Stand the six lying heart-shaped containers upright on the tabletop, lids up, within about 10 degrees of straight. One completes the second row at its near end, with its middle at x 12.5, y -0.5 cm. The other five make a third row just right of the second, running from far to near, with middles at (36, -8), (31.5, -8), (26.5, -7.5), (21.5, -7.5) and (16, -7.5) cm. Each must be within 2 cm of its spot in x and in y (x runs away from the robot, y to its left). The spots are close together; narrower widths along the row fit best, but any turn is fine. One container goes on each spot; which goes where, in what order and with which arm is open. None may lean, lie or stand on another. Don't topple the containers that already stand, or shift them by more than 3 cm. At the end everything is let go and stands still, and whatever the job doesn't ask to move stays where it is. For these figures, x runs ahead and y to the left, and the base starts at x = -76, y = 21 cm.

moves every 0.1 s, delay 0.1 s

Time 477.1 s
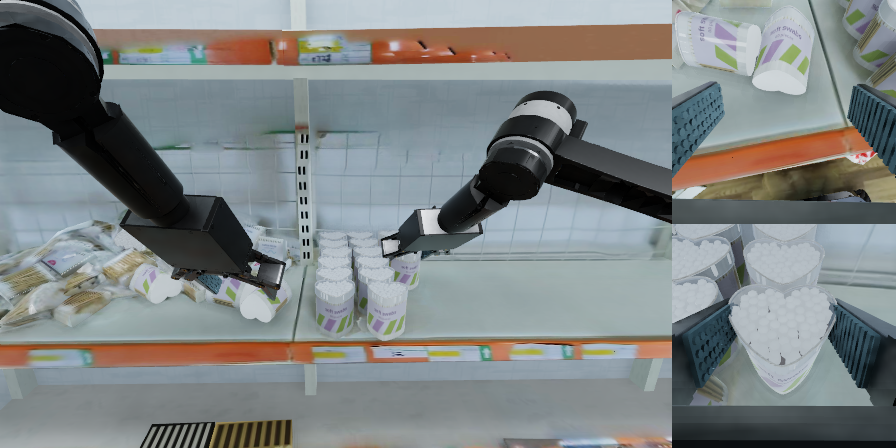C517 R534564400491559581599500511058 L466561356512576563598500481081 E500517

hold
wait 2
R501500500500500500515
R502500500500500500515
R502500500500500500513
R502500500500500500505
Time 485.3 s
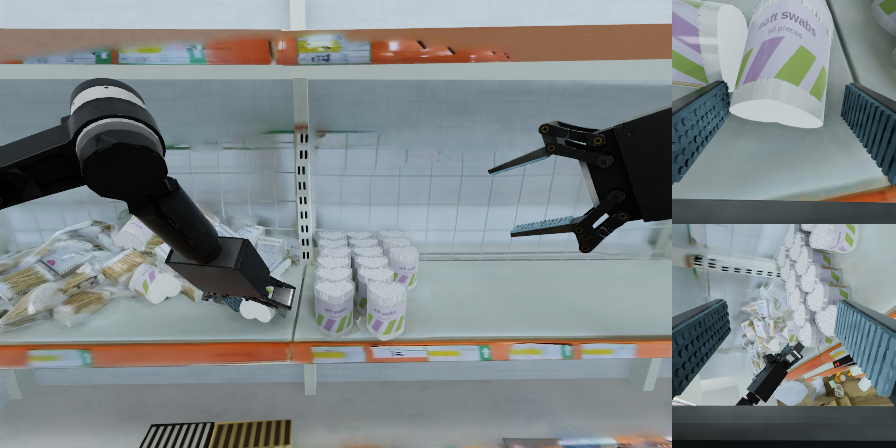C517 R549523344439541568536591477070 L468576369512577563598500480071 E500517

L500500500500500500491
L500500500500500500491
L499495498500500500491
L498490495500500500491
L498487494500500500495
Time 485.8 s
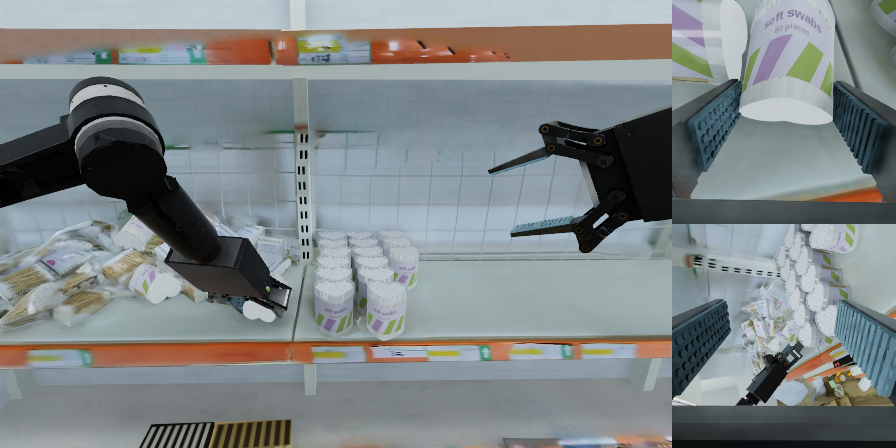C517 R549523344439541568536591477070 L468576368512577563598500480059 E500517

L498487495500500500495
L498487494500500500495
L498487494500500500506
L498487495
L498487495
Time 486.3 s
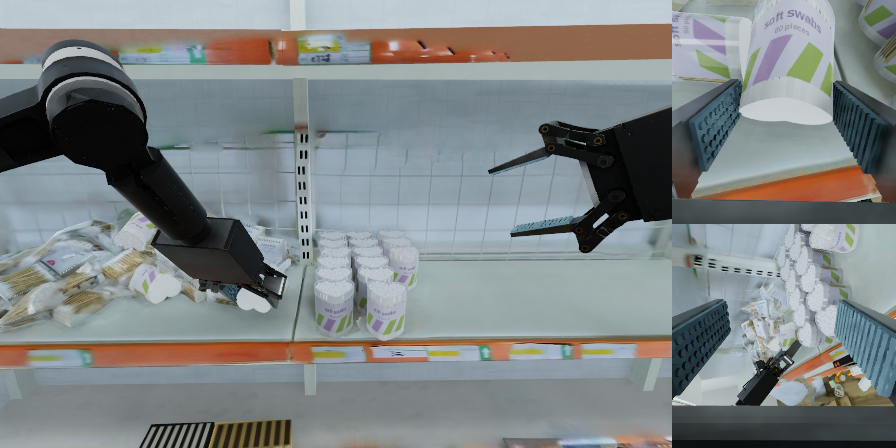C517 R549523344439541568536591477070 L467569365512577563598500480059 E500517

L499493497
L500498499
hold
hold
L502499502502501501500
L507495507507503504500
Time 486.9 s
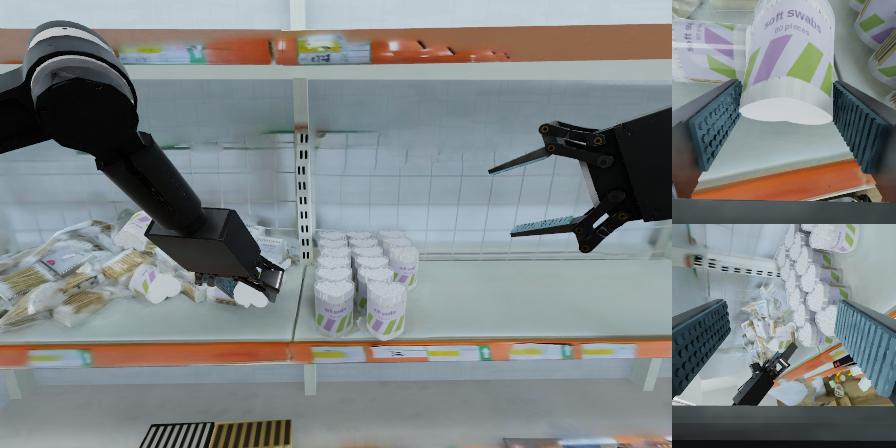C517 R549523344439541568536591477070 L466566365512577563598500480059 E500517

L513489513512506507500
L521483517518509511500
L530476519523512514500
L541469515526516517500
L551464508528518518500
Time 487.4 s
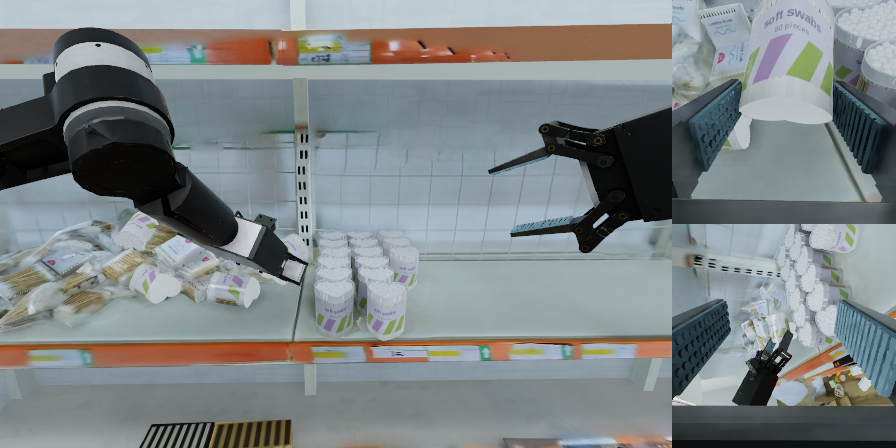C517 R549523344439541568536591477070 L477557373512556582591526469059 E500517

L560462497530520519500
L567462486530521519500
L570465475529521518500
L569470466527520517500
L563477461525518515500
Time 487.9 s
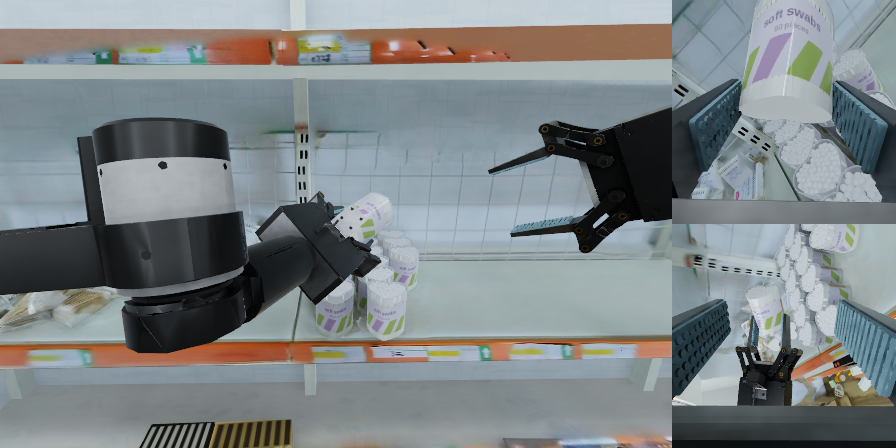C517 R549523344439541568536591477070 L510538367533514593562571467059 E500517

L554484461521516512500
L541491467515512509500
L523496479508507506500
L509499492503503502500
L502499499
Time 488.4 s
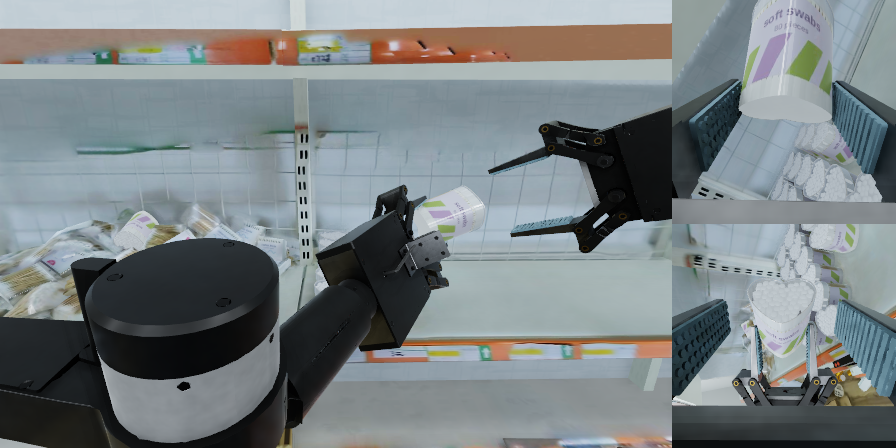C517 R549523344439541568536591477070 L531532351552496585541588479059 E500517

hold
hold
hold
R491505512
R473516532
R468521535
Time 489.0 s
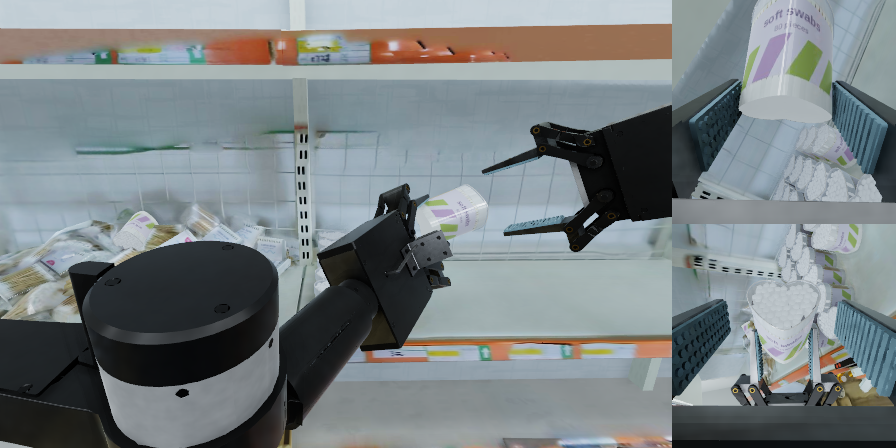C517 R546524348439541568535591477070 L531531351553496585541589479059 E500517

R482513517
R495503504
hold
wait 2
R500500500500500500495
R500500500500500500495
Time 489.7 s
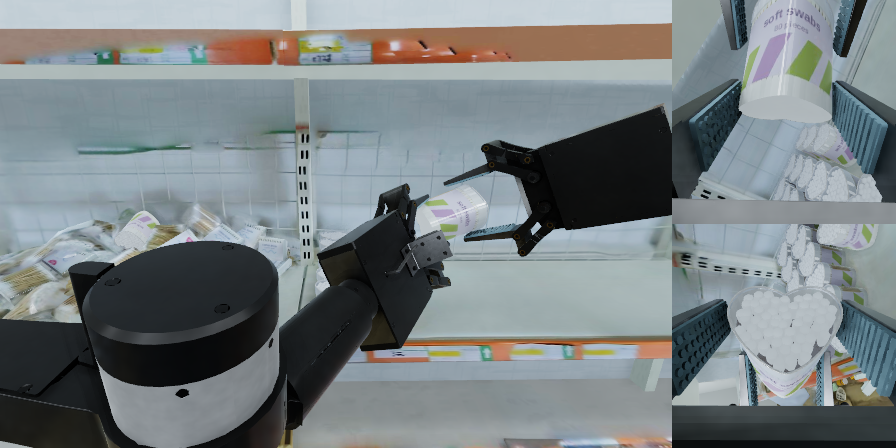C517 R540528354439541568536591477070 L531531351553496585541589479059 E500517

R500500500500500500495
R500500500500500500491
R500500500500500500491
R500500500500500500491
R500500500500500500491
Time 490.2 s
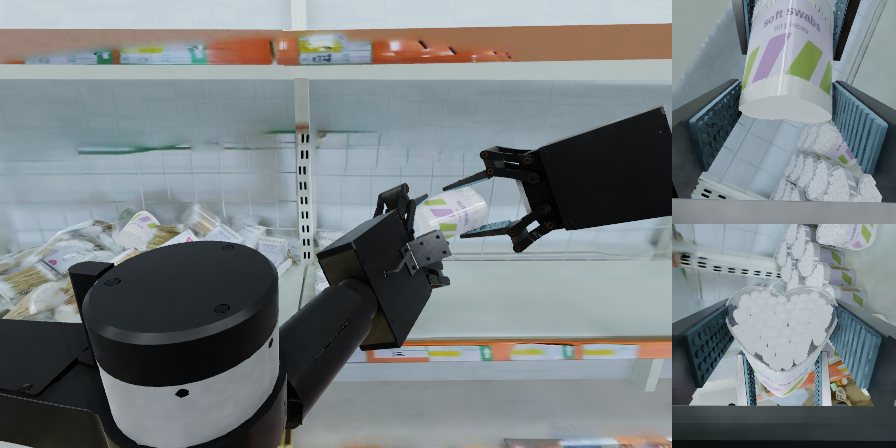C517 R540528354439541568536591477058 L531531351552496585542588479059 E500517

R500500500500500500495
R500500500500500500495 L499500500500500501515
R500500500500500500495 L499500500500500500515
R500500500500500500506 L498501500500500500512
L498501499
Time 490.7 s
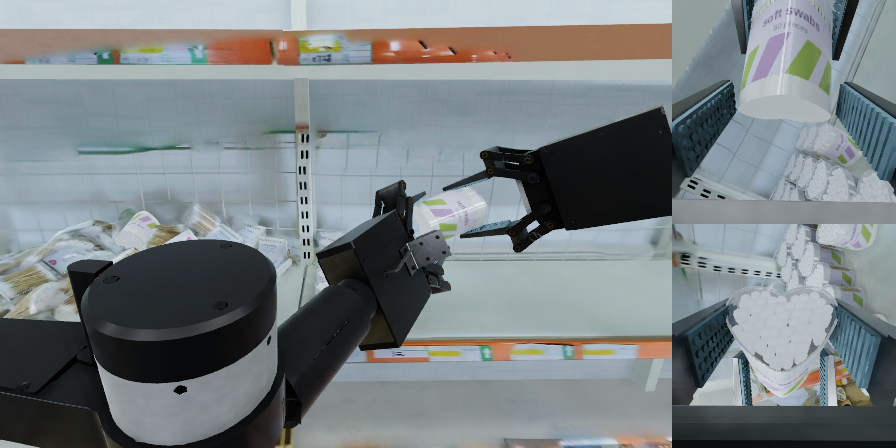C517 R540528354439541568536591477058 L531531351553496585542588479070 E500517

hold
hold
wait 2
L493503503
L481510508
L479512509
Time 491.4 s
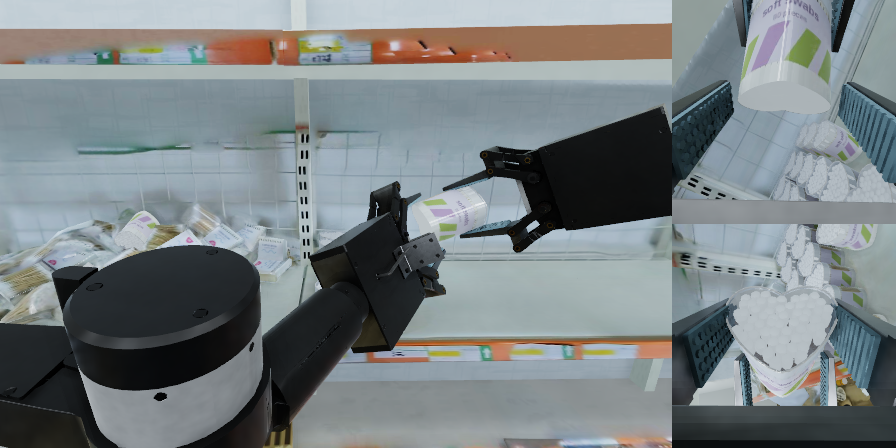C517 R540528354439541568536591477058 L528533351553496585541589479071 E500517

L488506505
L497501501
hold
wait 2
L498499504499498499500
L491495515498495495500
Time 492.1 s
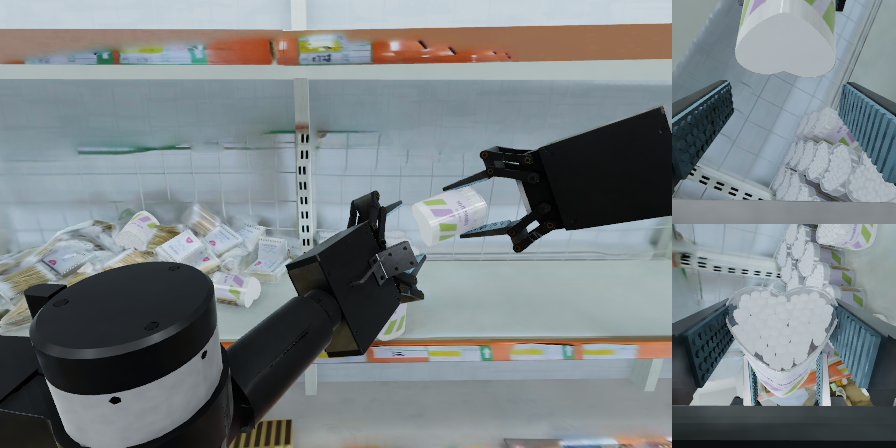C517 R540528354439541568536591477058 L524535354552496585542588479071 E500517

L481490529496490491500
L471488541494486488500
L461487549493482484500
L450489555492478481500
L440493555491475479500
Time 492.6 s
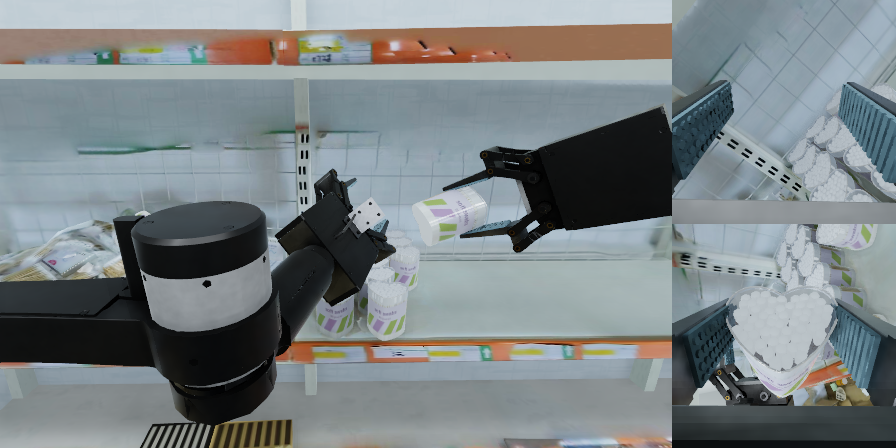C517 R540528354439541568536591477058 L509529374528496596565574484071 E500517

L431499551491472477500
L424507543492469475500
L420515533494468475500
L419522521495466476500
L420527508495465477500
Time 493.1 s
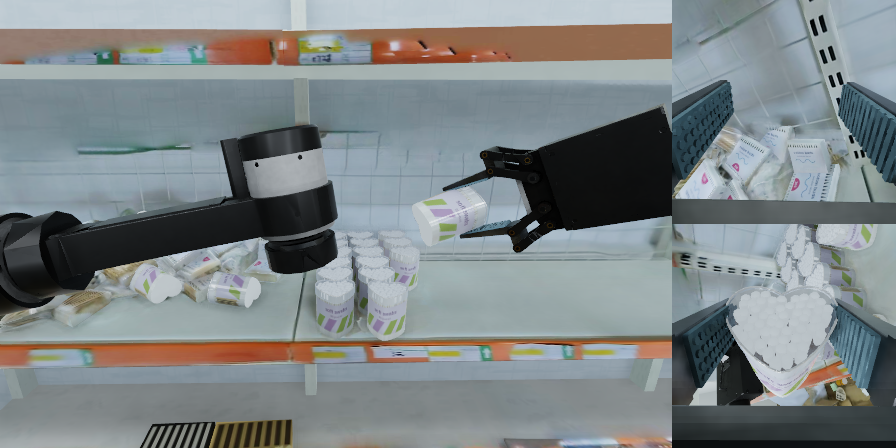C517 R540528354439541568536591477058 L469531397473509596590537521071 E500517

L426531494497466478500
L432534482498466481500
L441534473498467484500
L451532467499469486500
L461529464500472488500
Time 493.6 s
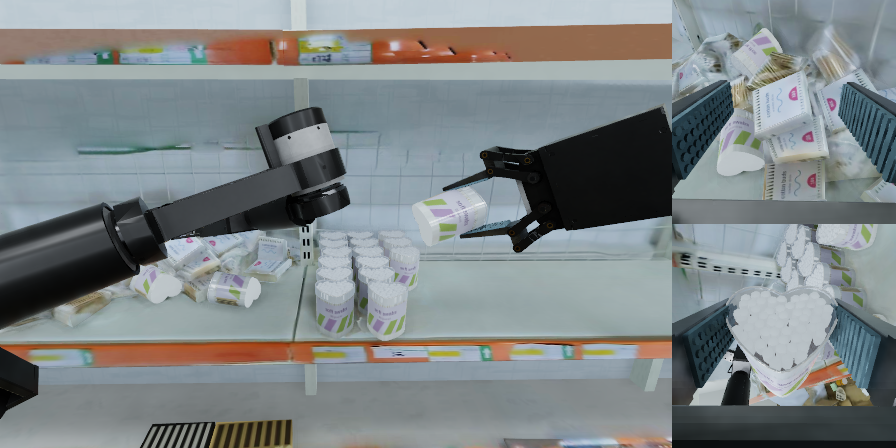C517 R540528354439541568536591477058 L432548390429531563568508573071 E500517

L470525465500475491500
L479519469500480494500
L487514476500486496500
L493508485500492497500
L497503494500497499500
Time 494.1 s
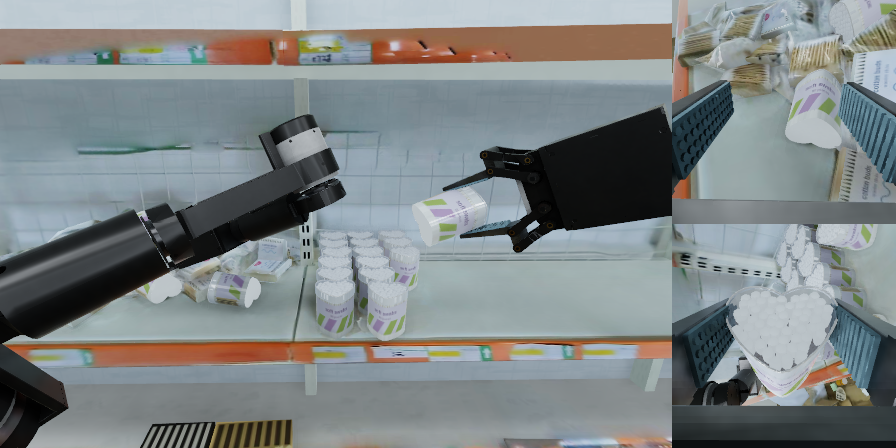C517 R540528354439541568536591477058 L419558374416541534537500593071 E500517

hold
hold
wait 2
R500504502501500498500
R500515510503499490500
R500529520506498479500
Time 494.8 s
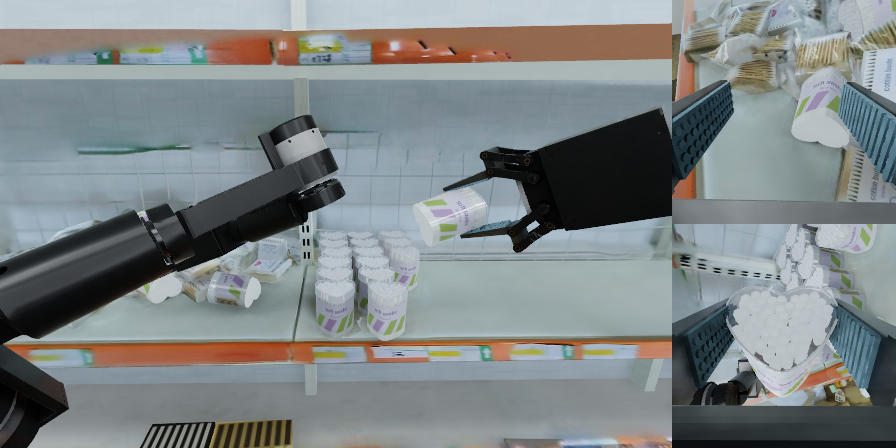C517 R540530355440542568539590478058 L419559374415542533536500593071 E500517

R500540527508498471500
R501545531510496465500
R501544533510494462500
R501541533510494461500
R499535531510493461500
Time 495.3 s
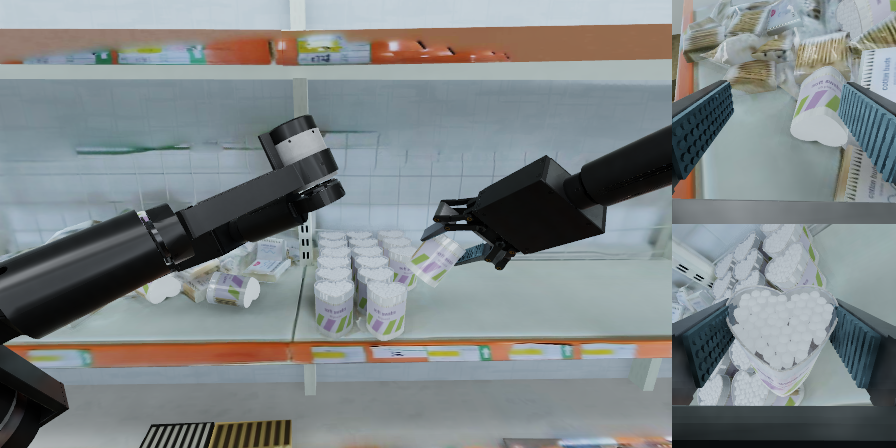C517 R541550371466558574584554496058 L419559373415542533536500593071 E500517

R497526526510492465500
R495519521508493471500
R496513516506495478500
R496507509504497487500
R498502503501499495500
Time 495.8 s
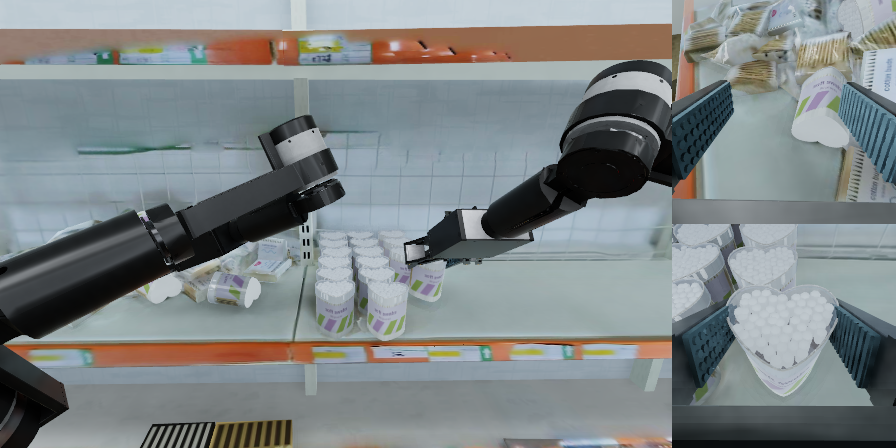C517 R540561383489559580599503511058 L419559373415542533536500593071 E500517

hold
hold
hold
hold
R494503504
R483510512
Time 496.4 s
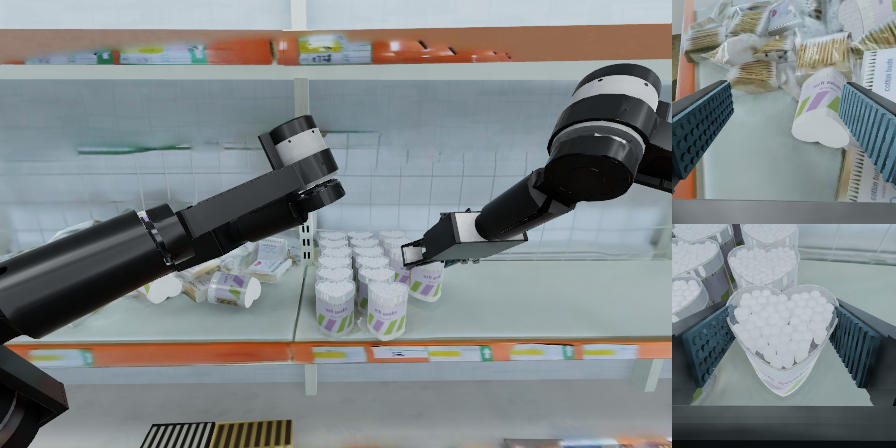C517 R540561383491559580599500511058 L419559373415542533536500593071 E500517

R480512513
R489507506
R497502501
hold
hold
